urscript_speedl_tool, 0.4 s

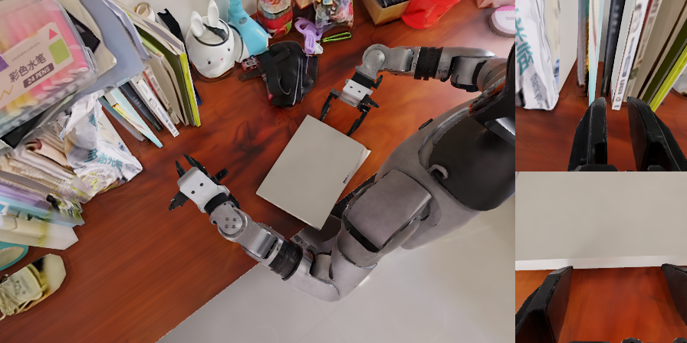R 187 689 341, -43 63 -65, -83 1 55, 67. L -150 583 211, -62 12 78, 76 -14 63, 15. Camera 701, 0 95 31, 100 0 0

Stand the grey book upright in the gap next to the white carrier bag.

speedl(in_tool([0.025, -0.004, 0.032, -0.02, 0.05, 0.03]), a=5) # right
rq_move(48) # right
speedl(in_tool([-0.010, 0.006, -0.051, 0.04, -0.04, -0.15]), a=5) # left
rq_move(210) # left
